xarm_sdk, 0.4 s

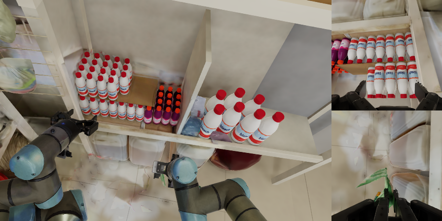R 318 -71 559, 28 5 -96, 95 13 28, 9. L 373 310 728, 84 1 -54, -1 100 0, 87. Camera 18 2 1469, 54 2 -84, 25 -96 13
right.set_servo_cartesian([317.9, -71.0, 559.0, 163.5, -0.6, 98.0])
right.set_gripper_position(92)
left.set_servo_cartesian([373.0, 310.4, 728.3, -180.0, 57.4, -179.3])
left.set_gripper_position(847)

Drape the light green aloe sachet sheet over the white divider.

right.set_servo_cartesian([341.3, -91.4, 690.3, 154.7, -0.5, 99.3])
right.set_gripper_position(0)
